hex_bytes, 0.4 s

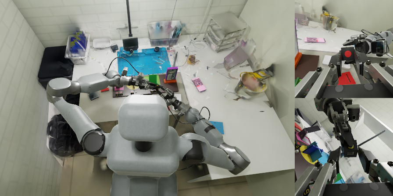R 82 955 633, -74 -22 64, 48 -83 27, 36. L 73 951 634, 97 22 -13, -5 -34 -94, 23. Camera 1140, 1 87 50, 100 -1 0

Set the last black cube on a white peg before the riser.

7FB7FC74D800800800A1680180F8097F27FF801FFF
